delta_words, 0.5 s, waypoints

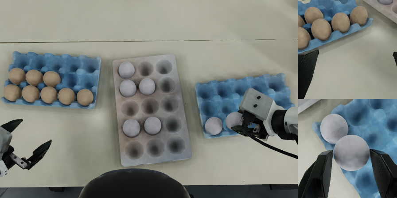R 209 650 188, -53 81 27, 48 2 88, 39. L -255 624 151, 49 47 73, 83 -1 -55, 81. Camera 725, 0 94 35, 100 0 0

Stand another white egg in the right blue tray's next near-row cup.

R right 2 down 28 away 1 tipright 1 close 11 L right 1 tipaway 0 open 1
